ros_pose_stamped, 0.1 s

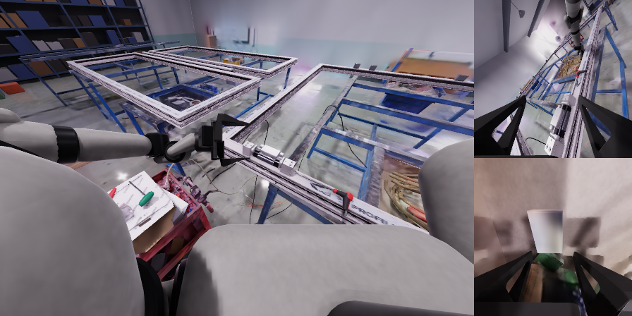R 142 -611 56, -8 6 -99, 79 -61 -10, 70. L 352 37 430, 0 -100 0, -71 0 -71, 89. Base. Camera 65 61 661, 70 0 -72, 0 -100 0
right_pose: {position: {x: 0.1422, y: -0.6111, z: 0.0560}, orientation: {x: -0.897, y: -0.440, z: 0.023, w: 0.047}}
right_gripper: {position: 0.0698}
left_pose: {position: {x: 0.3524, y: 0.0375, z: 0.4301}, orientation: {x: 0.270, y: -0.653, z: 0.654, w: 0.271}}
left_gripper: {position: 0.0887}
base: {forward: 0.0000, left: 0.0000, turn_left: 0.000}

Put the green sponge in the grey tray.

right_pose: {position: {x: 0.1413, y: -0.6120, z: 0.0561}, orientation: {x: -0.897, y: -0.439, z: 0.023, w: 0.046}}
right_gripper: {position: 0.0694}
left_pose: {position: {x: 0.3522, y: 0.0373, z: 0.4302}, orientation: {x: 0.269, y: -0.653, z: 0.654, w: 0.271}}
left_gripper: {position: 0.0897}
base: {forward: 0.0000, left: 0.0001, turn_left: -0.001}
